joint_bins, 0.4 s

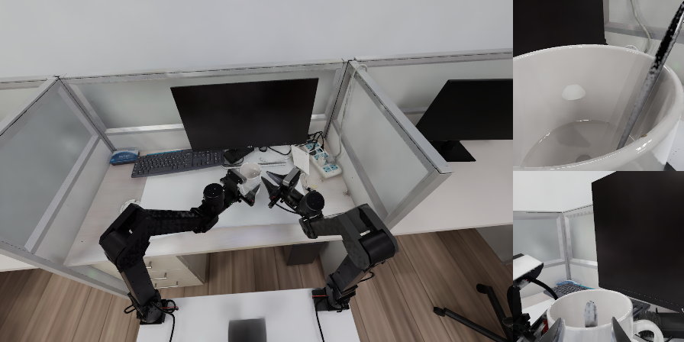R joints 18 92 28 85 -30 14, 352 -96 204, 62 73 28, 77 -63 -9, 30. L joints -38 104 50 49 6 3, 391 -38 131, 69 -72 -11, -72 -69 1, 79. Camera -104 -45 798, 63 -2 -77, -6 -100 -2

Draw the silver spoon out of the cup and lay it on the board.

134 137 143 121 134 126 59 128 128 128 128 128 128 179
